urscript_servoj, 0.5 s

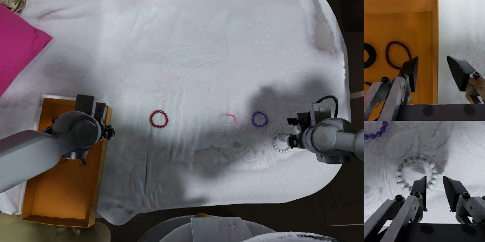R joints 11 34 -96 100 119 -13 35, 375 -285 28, 21 1 -98, 4 -100 0, 26. L joints 3 -26 71 -105 -105 25 -39, 404 300 65, 30 -2 -95, -12 -99 -2, 46. Camera 100 64 1099, 31 0 -95, 0 -100 0
servoj([0.1981, 0.5895, -1.6802, 1.7532, 2.0847, -0.2189, 0.6164]) # right
rq_move(188) # right
servoj([0.0566, -0.4500, 1.2404, -1.8266, -1.8277, 0.4330, -0.6866]) # left
rq_move(137) # left

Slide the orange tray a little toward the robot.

servoj([0.1895, 0.6023, -1.6777, 1.7387, 2.0812, -0.2174, 0.6171]) # right
rq_move(255) # right
servoj([0.0655, -0.4637, 1.2453, -1.8125, -1.8173, 0.4200, -0.6899]) # left
rq_move(255) # left
